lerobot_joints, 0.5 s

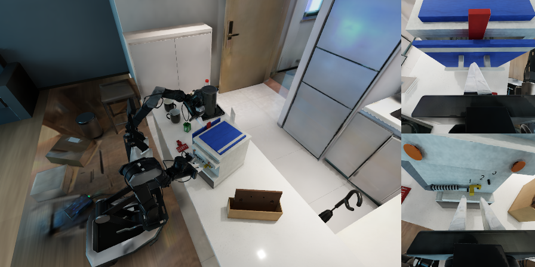R joints 20 87 -11 -54 -5 -7, 317 -239 162, 87 23 -43, 32 -94 13, 29. L joints -30 129 -124 35 -33 29, 439 6 241, 27 -78 -57, -95 -32 -1, 0. Camera 87 -825 1055, 27 66 -70, 93 -38 0
{"right_j1.pos": 20.0, "right_j2.pos": 86.7, "right_j3.pos": -10.7, "right_j4.pos": -54.0, "right_j5.pos": -4.6, "right_j6.pos": -7.4, "right_grip.pos": 29, "left_j1.pos": -29.9, "left_j2.pos": 129.0, "left_j3.pos": -123.7, "left_j4.pos": 35.3, "left_j5.pos": -33.2, "left_j6.pos": 29.1, "left_grip.pos": 0}

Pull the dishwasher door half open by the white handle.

{"right_j1.pos": 20.0, "right_j2.pos": 86.7, "right_j3.pos": -10.7, "right_j4.pos": -53.9, "right_j5.pos": -4.7, "right_j6.pos": -7.4, "right_grip.pos": 29, "left_j1.pos": -28.6, "left_j2.pos": 123.9, "left_j3.pos": -97.7, "left_j4.pos": 9.1, "left_j5.pos": -37.0, "left_j6.pos": 26.9, "left_grip.pos": 0}
